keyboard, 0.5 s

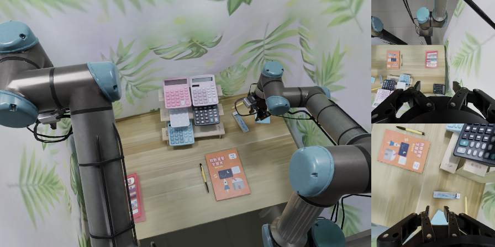R 315 1076 689, -1 100 0, -47 0 88, 42. L -321 663 400, 0 100 0, -97 0 -24, 87. Camera 1201, 0 86 51, 100 0 0

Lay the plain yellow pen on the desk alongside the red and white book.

R> a29 f56 w77 q1 x1
